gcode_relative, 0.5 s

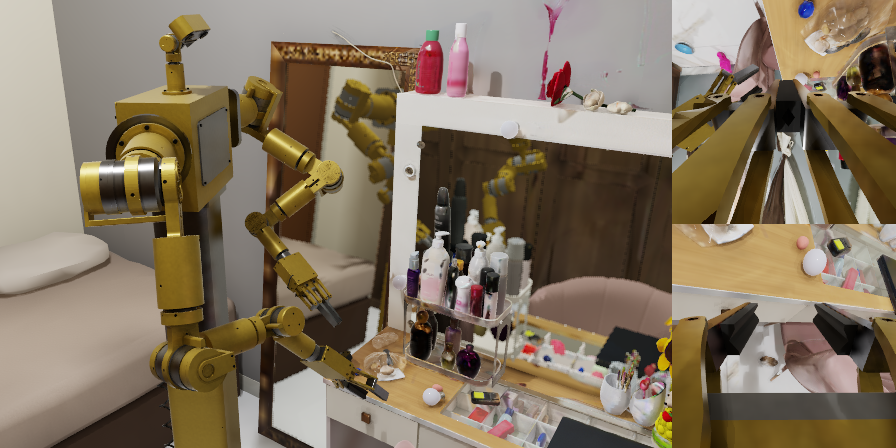R 446 -154 177, 63 33 -70, 73 -56 40, 60. L 328 25 287, 68 -47 -57, 57 82 0, 0. Camera 479 -1436 1104, -9 93 -34, 99 10 0

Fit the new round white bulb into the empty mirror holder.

T1 G91 G1 X15.3 Y4.0 Z-3.7 A4.3 B-0.3 C-5.2 S60.1
T2 G91 G1 X0.0 Y0.0 Z0.0 A0.0 B0.0 C0.0 S0.2
